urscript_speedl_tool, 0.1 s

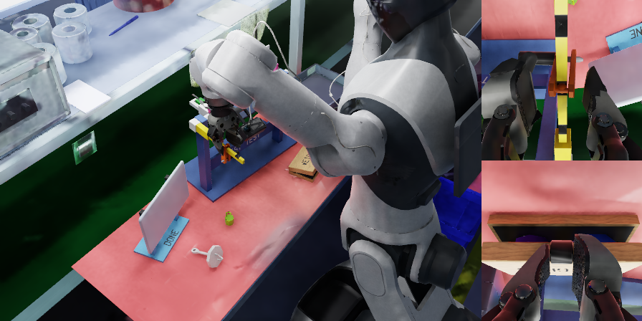R 305 1079 1126, -23 96 14, -50 0 -86, 18. L -37 840 922, 12 99 -12, -73 0 -69, 35. Camera 1140, 0 69 72, 100 0 0

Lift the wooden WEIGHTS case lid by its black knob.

speedl(in_tool([-0.034, -0.006, -0.044, -0.02, 0.33, -0.01]), a=5) # right
rq_move(230) # right
speedl(in_tool([0.000, 0.000, 0.000, 0.00, 0.00, 0.00]), a=5) # left
rq_move(176) # left
